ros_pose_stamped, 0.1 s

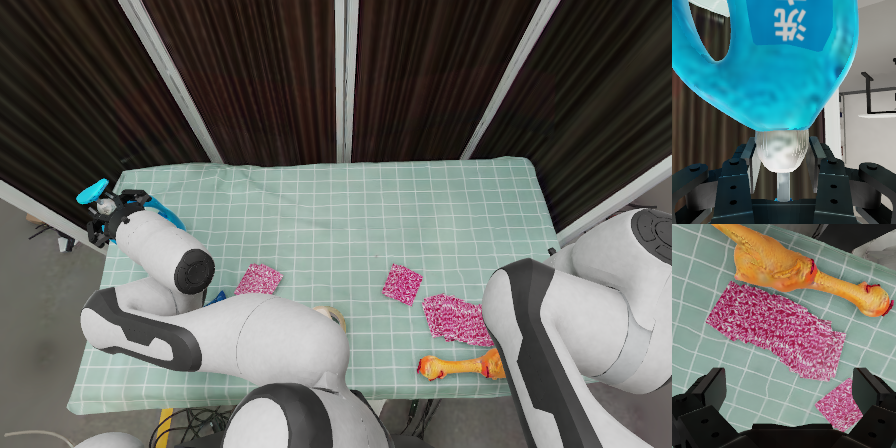R 357 -339 240, 0 0 -100, -43 90 0, 85. L 506 471 254, 48 82 -32, -86 51 0, 32. Camera 198 -37 890, 42 5 -90, 8 -100 -2
right_pose: {position: {x: 0.3568, y: -0.3392, z: 0.2405}, orientation: {x: -0.221, y: 0.975, z: -0.001, w: 0.000}}
right_gripper: {position: 0.0849}
left_pose: {position: {x: 0.5056, y: 0.4709, z: 0.2542}, orientation: {x: -0.403, y: 0.705, z: 0.291, w: 0.506}}
left_gripper: {position: 0.0322}

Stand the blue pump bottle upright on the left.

right_pose: {position: {x: 0.3568, y: -0.3391, z: 0.2403}, orientation: {x: -0.221, y: 0.975, z: -0.002, w: 0.001}}
right_gripper: {position: 0.0850}
left_pose: {position: {x: 0.5001, y: 0.4662, z: 0.2463}, orientation: {x: -0.412, y: 0.712, z: 0.290, w: 0.490}}
left_gripper: {position: 0.0722}
